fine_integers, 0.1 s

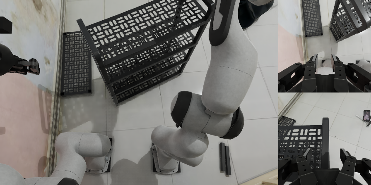R 593 -326 694, 52 29 -80, 47 -88 -2, 60. L 180 279 747, 28 0 -96, 1 -100 0, 30. Camera -50 -39 1190, 35 0 -94, 1 -100 1
59263,-32562,69387,-27497,-6775,-8965,5978,17971,27851,74687,-31083,-85,-4430,2988

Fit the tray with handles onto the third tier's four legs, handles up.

59217,-32489,69530,-27508,-6695,-8973,5967,17951,27860,74678,-31083,-84,-4430,2974
